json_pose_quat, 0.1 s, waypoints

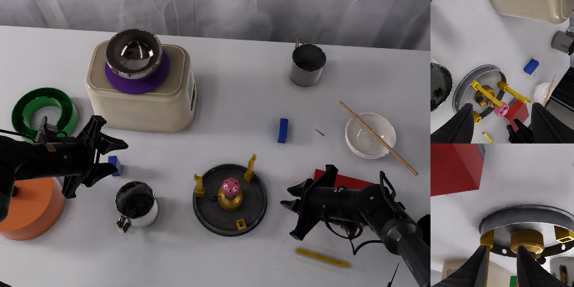R 320 -131 87, 31 53 -79, -89 45 -5, 25. L 338 219 209, 41 -58 -71, 62 -39 68, 48. Camera 5 6 981, 43 3 -90, 7 -100 0
{"right": {"position": [0.320, -0.131, 0.087], "rotation": [0.290, -0.502, 0.801, 0.152], "gripper": 0.025}, "left": {"position": [0.338, 0.219, 0.209], "rotation": [0.378, 0.833, 0.400, 0.064], "gripper": 0.048}}

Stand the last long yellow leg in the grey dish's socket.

{"right": {"position": [0.272, -0.172, 0.076], "rotation": [0.252, -0.561, 0.774, 0.153], "gripper": 0.026}, "left": {"rotation": [0.378, 0.832, 0.402, 0.066]}}
